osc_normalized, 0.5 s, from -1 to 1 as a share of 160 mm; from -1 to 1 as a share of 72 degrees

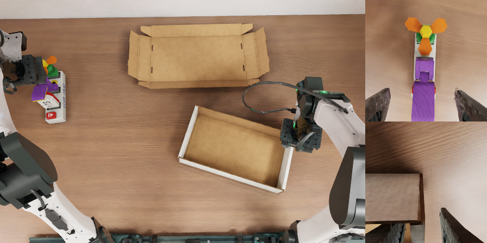R 273 -281 38, -11 -3 -99, -31 -95 7, 35. L 436 448 179, 36 4 -93, 15 -99 1, 69. Camera 33 30 886, 35 1 -94, -1 -100 -1

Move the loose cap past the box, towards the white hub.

[0.008, -0.002, 0.111, 0.002, -0.003, 0.004, 0.25, 0.000, 0.000, 0.000, 0.000, 0.000, 0.000, -0.47]
